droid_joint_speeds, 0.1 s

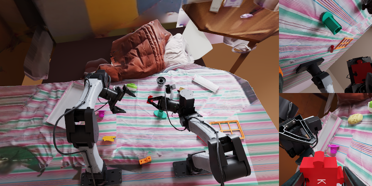R joints 7 74 28 27 -52 47, 310 -58 188, 48 85 -21, 32 -39 -86, 43. L joints -7 110 90 -77 50 -34, 320 62 167, -17 -75 -64, 56 -61 56, 96. Camera -95 31 943, 52 -4 -85, -11 -99 -2

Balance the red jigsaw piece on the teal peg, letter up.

[-0.01, -0.24, 0.24, -1.19, 0.31, -0.34, 0.62, 0.01, -0.22, -0.40, 0.10, -0.51, 0.33, 0.01]
